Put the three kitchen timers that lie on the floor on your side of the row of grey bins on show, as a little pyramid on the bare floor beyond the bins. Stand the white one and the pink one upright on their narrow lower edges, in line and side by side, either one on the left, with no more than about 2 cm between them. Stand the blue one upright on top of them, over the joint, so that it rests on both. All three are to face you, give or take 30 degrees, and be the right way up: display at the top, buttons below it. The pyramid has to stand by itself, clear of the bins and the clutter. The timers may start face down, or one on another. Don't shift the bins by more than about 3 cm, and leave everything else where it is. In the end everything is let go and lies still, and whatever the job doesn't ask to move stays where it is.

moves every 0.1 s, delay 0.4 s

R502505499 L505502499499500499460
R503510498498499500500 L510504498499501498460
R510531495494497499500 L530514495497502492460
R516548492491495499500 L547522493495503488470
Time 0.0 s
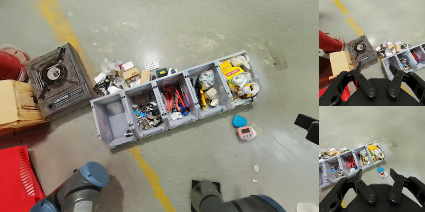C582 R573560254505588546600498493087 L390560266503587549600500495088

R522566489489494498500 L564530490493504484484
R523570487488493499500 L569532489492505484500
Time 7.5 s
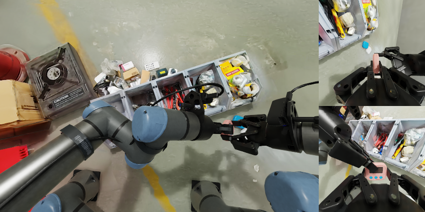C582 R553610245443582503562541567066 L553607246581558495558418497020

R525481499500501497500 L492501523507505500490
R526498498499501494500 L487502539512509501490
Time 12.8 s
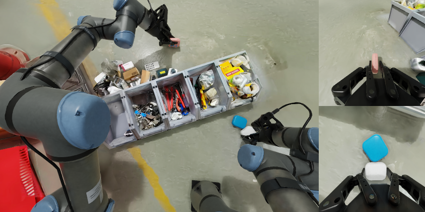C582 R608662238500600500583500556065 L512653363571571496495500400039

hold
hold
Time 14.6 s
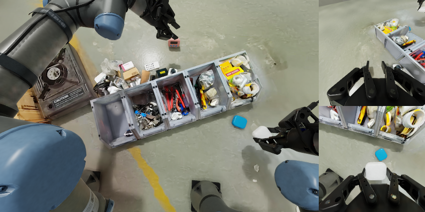C582 R591621240481598501581515557065 L514618343572569496477519405043

R441496507501500518490 L507499422523520495500
R466500504501500511490 L507499422523519495500
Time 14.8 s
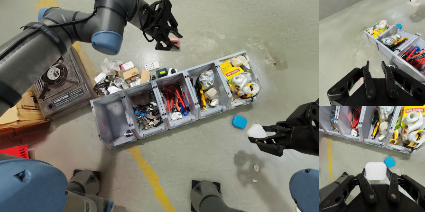C582 R576612242466594502578527557065 L516618329574567495465533412043

R483500502501500506490 L507499423522519495500
R497501500 L507499423523519495500
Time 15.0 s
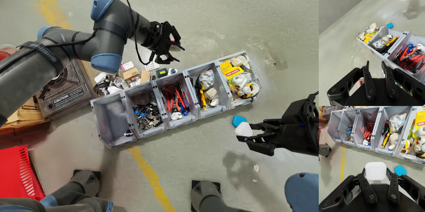C582 R562611244451587503573538557065 L517618314576565496456546423043

L507499423523519495500
L507499422524519495500
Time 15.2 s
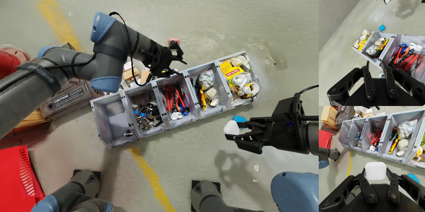C582 R556610244445584503570543557065 L518618304577564496450555433043

L507500422523518495500
L506500430522516495500
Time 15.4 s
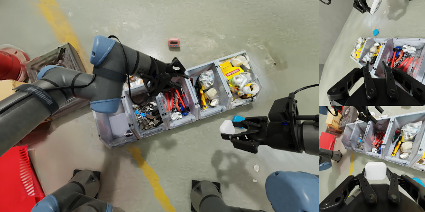C582 R553610245443582504568545557065 L520618289578562495445565449043

L505500437519514496500
L503499460513510497500
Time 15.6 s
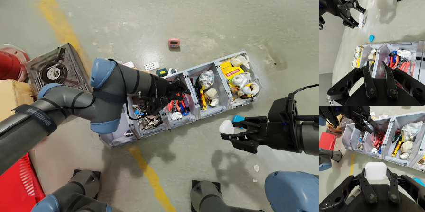C582 R553611245443582504568545557065 L521618275579561495441574466043

L502500478507506499500
L501500495
